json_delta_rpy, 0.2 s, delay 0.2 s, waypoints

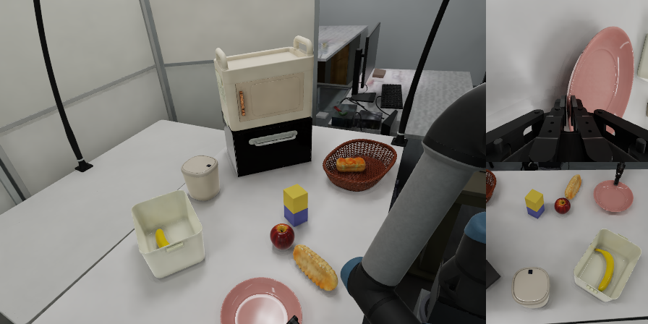R 336 369 44, 66 -18 -73, 71 -19 68, 5. Camera 170 690 758, 51 -68 -53, -83 -55 -10

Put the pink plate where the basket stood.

{"arm": {"position": {"x": 0.1, "y": 0.0, "z": -4.3}, "rotation": {"roll": -0.1, "pitch": -0.1, "yaw": 0.3}, "grip": 0.00}}
